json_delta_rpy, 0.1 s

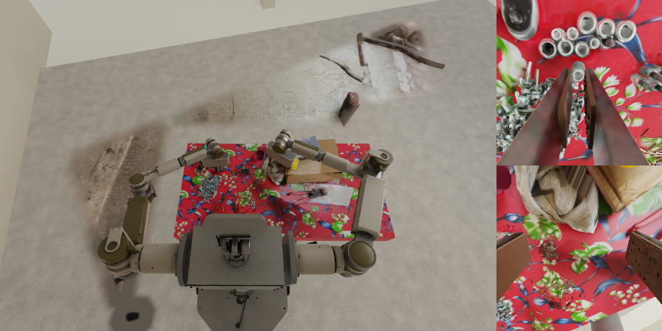R 525 -193 173, 1 1 -100, -56 -83 -1, 83. L 560 146 53, 0 -3 -100, 6 -100 3, 9. Camera -117 -29 1349, 48 0 -88, 1 -100 1

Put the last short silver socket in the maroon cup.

{"right": {"grip": 1.00}, "left": {"position": {"x": 7.3, "y": -9.7, "z": 10.9}, "rotation": {"roll": -2.5, "pitch": 0.0, "yaw": 6.1}, "grip": 0.00}}
